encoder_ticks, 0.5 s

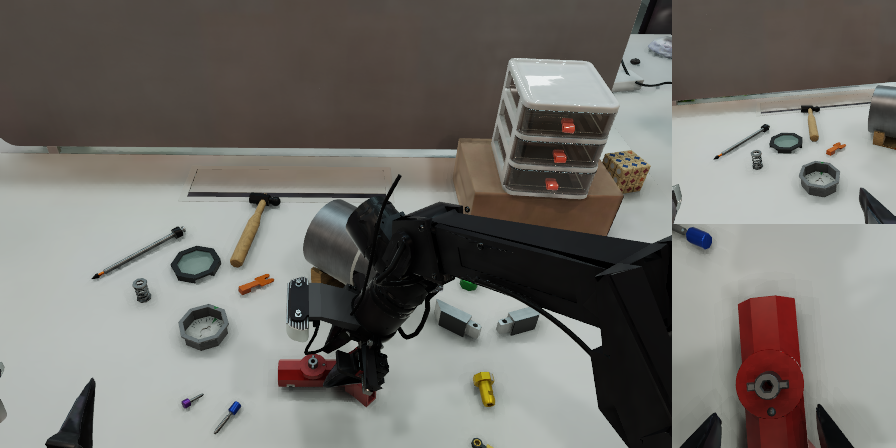R joints 31 126 99 -47 -26 -58, 375 7 39, -1 49 -87, 100 2 0, 49. L joints -10 1 1 3 -3 3, 244 268 181, 99 -12 3, -12 -99 -3, 88. Camera -43 1 606, 77 0 -63, 0 -100 0
2404,3479,3179,1514,1756,1388,49,1937,2059,2065,2084,2010,2081,88

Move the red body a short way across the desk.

2410,3498,3169,1546,1762,1404,48,1937,2059,2065,2084,2010,2081,88
